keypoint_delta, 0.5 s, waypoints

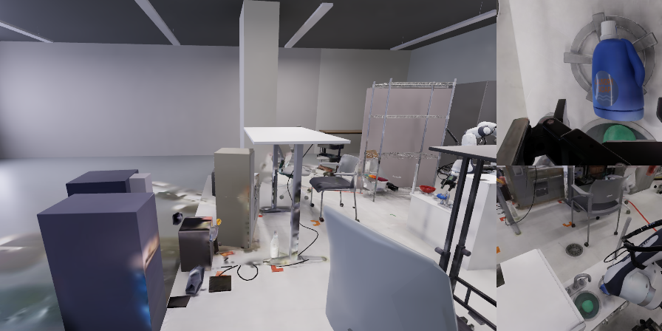R 2094 847 2310, -31 95 1, 95 31 5, 88. Camera 971, 0 24 97, 100 0 0

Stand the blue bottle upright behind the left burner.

R442524580590526394590458411
